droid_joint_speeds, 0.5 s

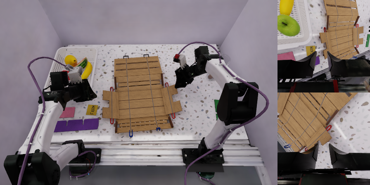R joints 3 104 80 -50 -36 -40, 364 -204 107, 19 60 -78, 77 -58 -26, 40. L joints 6 62 46 -35 23 -5, 269 258 146, 62 -33 -71, -9 -93 36, 41. Camera -118 14 850, 50 0 -87, 0 -100 0

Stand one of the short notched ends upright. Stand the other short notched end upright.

[-0.07, -0.08, -0.14, 0.16, -0.03, 0.40, 0.55, 0.08, -0.23, -0.35, -0.08, 0.17, -0.14, 0.54]
